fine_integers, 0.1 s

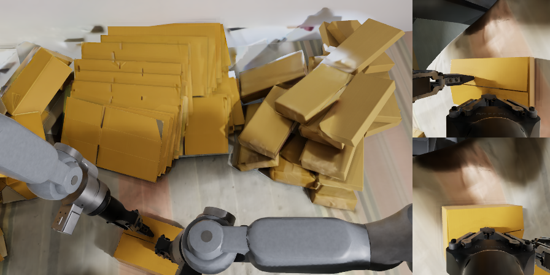R 257 150 69, 4 41 -91, 10 91 41, 0. L 293 188 67, -7 -57 -82, 10 81 -57, 0. Camera 101 6 995, 46 11 -88, 23 -97 0
25686,15008,6865,1607,30484,6566,0,29312,18833,6661,-1815,-29569,9303,0

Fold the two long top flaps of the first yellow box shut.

25745,14630,6129,1651,30512,6499,0,29327,18815,6075,-1831,-29566,9321,0
